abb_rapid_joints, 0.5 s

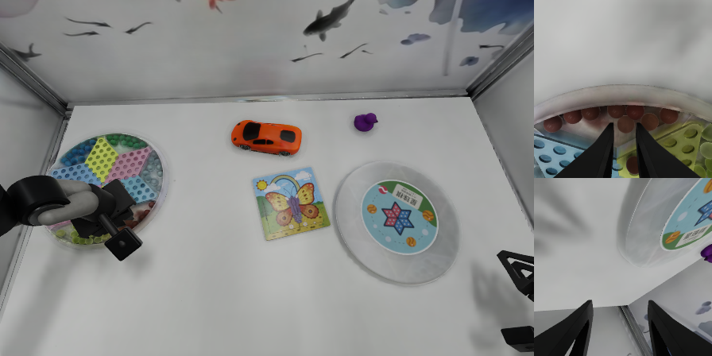R joints -38 91 -72 -95 -61 0 10, 377 -460 86, 69 7 -72, 39 80 46, 44. L joints -41 44 -44 -70 -43 -37 -66, 480 292 25, 0 0 -100, -66 75 1, 17. Camera 350 -4 551, 39 -2 -92, -1 -100 1
T_ROB_R: MoveAbsJ [-37.9,91.4,-72.0,-95.0,-60.9,-0.5,10.3], vmax, fine, tool0;
T_ROB_R: g_MoveTo 43.5;
T_ROB_L: MoveAbsJ [-40.9,43.7,-43.5,-70.5,-43.5,-37.4,-65.9], vmax, fine, tool0;
T_ROB_L: g_MoveTo 17.2;

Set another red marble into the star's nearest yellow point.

T_ROB_R: g_MoveTo 45.2;
T_ROB_L: MoveAbsJ [-40.5,42.6,-42.7,-68.8,-44.6,-38.7,-65.1], vmax, fine, tool0;
T_ROB_L: g_MoveTo 8.1;
